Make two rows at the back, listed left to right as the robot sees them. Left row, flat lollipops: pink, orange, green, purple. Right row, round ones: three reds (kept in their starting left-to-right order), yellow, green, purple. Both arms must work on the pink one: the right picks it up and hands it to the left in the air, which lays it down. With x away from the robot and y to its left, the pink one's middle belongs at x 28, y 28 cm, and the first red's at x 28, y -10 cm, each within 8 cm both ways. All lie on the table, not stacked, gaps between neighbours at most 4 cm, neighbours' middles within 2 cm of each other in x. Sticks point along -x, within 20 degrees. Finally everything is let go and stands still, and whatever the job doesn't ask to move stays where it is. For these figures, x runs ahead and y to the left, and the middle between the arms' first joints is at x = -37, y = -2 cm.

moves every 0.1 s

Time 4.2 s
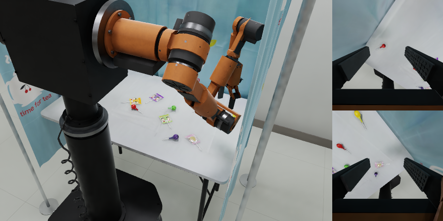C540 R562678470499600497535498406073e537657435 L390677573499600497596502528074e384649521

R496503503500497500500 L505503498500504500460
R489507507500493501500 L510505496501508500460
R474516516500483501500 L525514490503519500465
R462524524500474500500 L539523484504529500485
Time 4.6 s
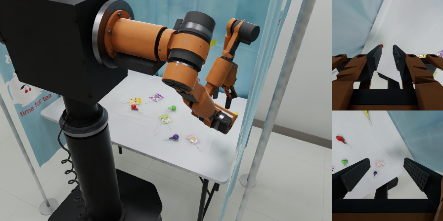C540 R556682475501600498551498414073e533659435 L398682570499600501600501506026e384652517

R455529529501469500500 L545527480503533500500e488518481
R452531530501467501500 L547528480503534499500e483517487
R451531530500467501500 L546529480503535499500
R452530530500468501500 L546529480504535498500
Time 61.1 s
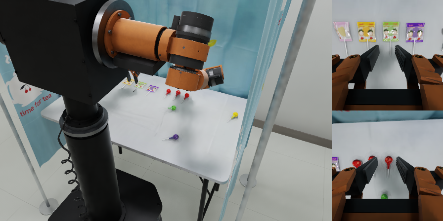C540 R530717559512595527590501456044e526643459 L456718576512597523590499456037e375648529

R516495494503502502500e501513486
R529494488503505502500e501515482
R544494481504508502500e501518478
R559497470503510501500e501520474
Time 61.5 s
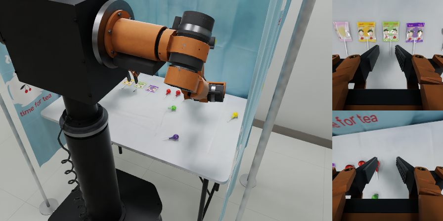C540 R542714554512594531587506451044e527649452 L456718576512597523590499456037e375648529

R572500458501513500500e502519473
R578503447500514498500e502518472
R577506439499515497500e502517472
R568507438497514498500e502513476
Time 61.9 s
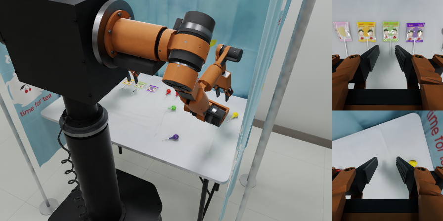C540 R578714529522594528574503432044e528657440 L456718576512597523590499456037e375648529

R552506446497511498500e502509482
R530504466498507498500e501506488
R511502487e501502495
R501500498
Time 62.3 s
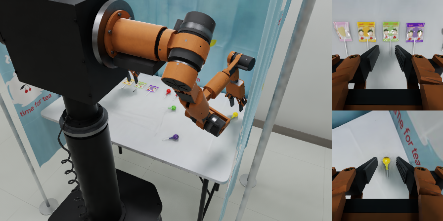C540 R590717516526594522567499426044e528660435 L456718576512597523590499456037e375648529

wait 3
R500503501
R500507501500498500500
R500515502500497500500
R501523503501497501500
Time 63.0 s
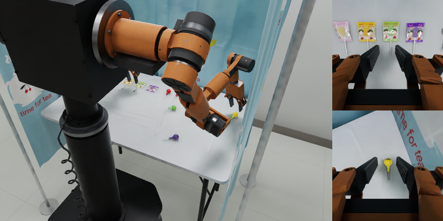C540 R590720518525594524569500428044e528660434 L456718576512597523590499456037e375648529

R501523501
R500522500
R500515500
R500508499
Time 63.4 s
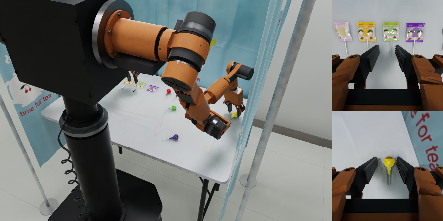C540 R590728518524594525571500429044e529661433 L456718576512597523590499456037e375648529

R500503500500500500467
R500501500500500500467
R500500500500500500478
R500500500500500500488
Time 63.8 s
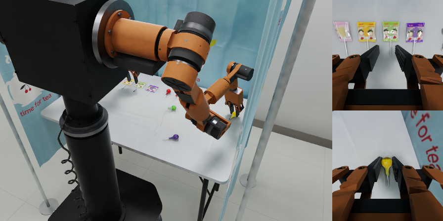C540 R590728518524594525571500429024e529661432 L456718576512597523590499456037e375648529

R500500500500500500488
R500500500500500500488
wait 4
R500492500
R500484500
R498473501
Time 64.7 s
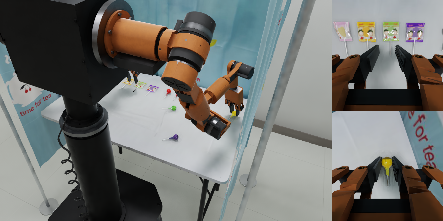C540 R590725517524594524570500429024e528660433 L456718576512597523590499456037e375648529

R497464503
R482477514500497499490
R467493525500493500490
R455499533500491500490
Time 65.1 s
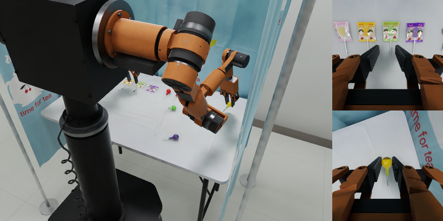C540 R580716524523594526575500433024e525658438 L456718576512597523590499456037e375648529

R448500538500490500490
R446499541500489500490
R447499540500489500490
R447500539500490500490
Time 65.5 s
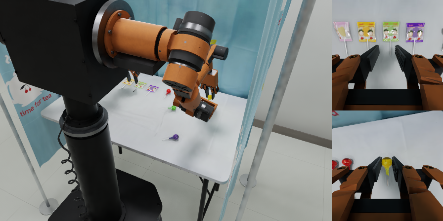C540 R557717542518594529584500446024e517654446 L456718576512597523590499456037e375648529

R448501538500490500490
R461508529500492500490
R475515520500495500490e502494508
R488522509e507500501
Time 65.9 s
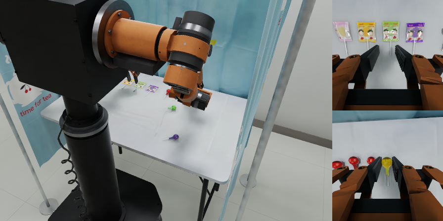C540 R542722553515594530589500455024e514650452 L456718576512597523590499456037e375648529

R498527501
R501518500
R500509500
R499504500501500500514
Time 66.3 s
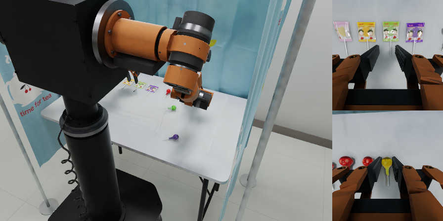C540 R542728554515594531590500455024e515650452 L456718576512597523590499456037e375648529

R500501500500500500514
R500500500500500500512
Re505502498
Re505501499
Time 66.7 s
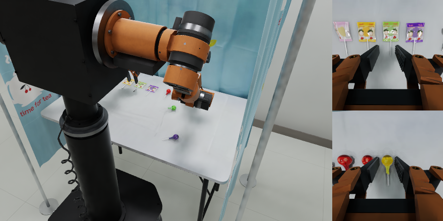C540 R541729553515594531589500455036e516650451 L456718576512597523590499456037e375648529

hold
hold
hold
hold
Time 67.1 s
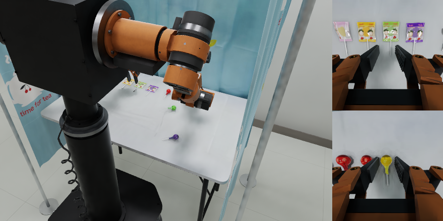C540 R542729553515594531589500455036e516651451 L456718576512597523590499456037e375648529

hold
hold
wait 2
R500493500
R500486500
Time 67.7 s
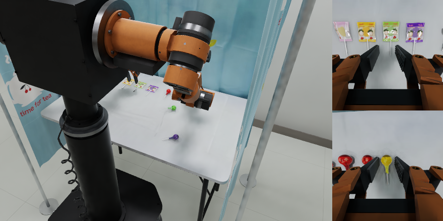C540 R542727553515594531589500455036e516650451 L456718576512597523590499456037e375648529

R499477499
R497470498499501500500
R486481487495510503509
R474493477492518505509e490494508
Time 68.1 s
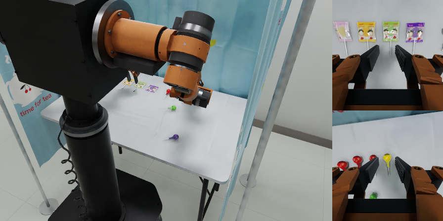C540 R540718551516595527586500449038e515649453 L456718576512597523590499456037e375648529

R463496469489522508507e487493507
R458497463488526510500
R458497465490526510500
R460497467491524511500
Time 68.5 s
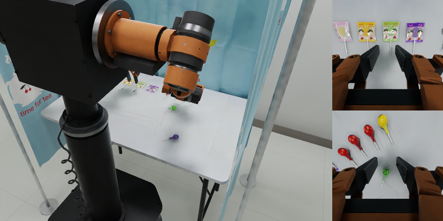C540 R521717534506600504556500417044e507646455 L456718576512597523590499456037e375648529

R474497479495515508500e497502498
R486500488497507504500e505505496
R495500495499503501500
hold
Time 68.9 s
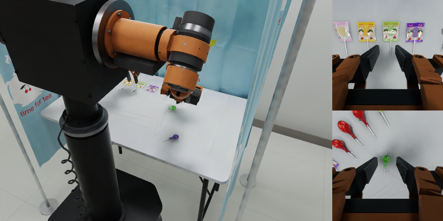C540 R515716530500600500546500411044e506647454 L456718576512597523590499456037e375648529

hold
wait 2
R499503500500503500500
R497506500500507500500
R495515500500510501500
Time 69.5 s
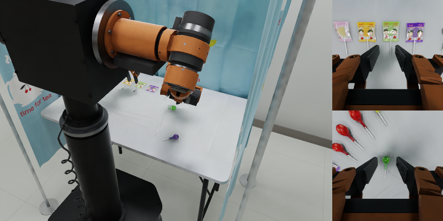C540 R515718530501600501539500408044e506648454 L456718576512597523590499456037e375648529

R494522500500512500500e504504497
R496523499500507500500e508504497
R498522499
R501516500
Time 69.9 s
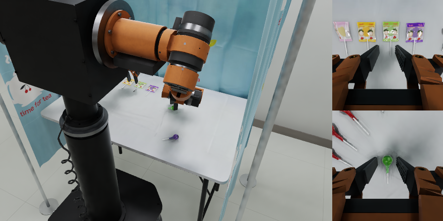C540 R512727530500600501531501405044e507649452 L456718576512597523590499456037e375648529

R500509500
R500503500500500500467
R500500500500500500467e505500501
R500500500500500500478e505500501
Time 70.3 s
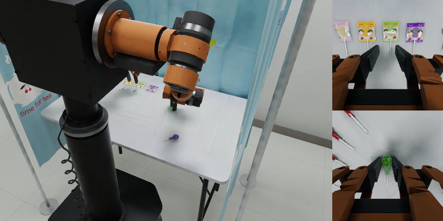C540 R512729530500600501532501405023e508649452 L456718576512597523590499456037e375648529

R501501500500500500489
R501500500500500500489
R500500500500500500489
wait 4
R500492500
R501484500
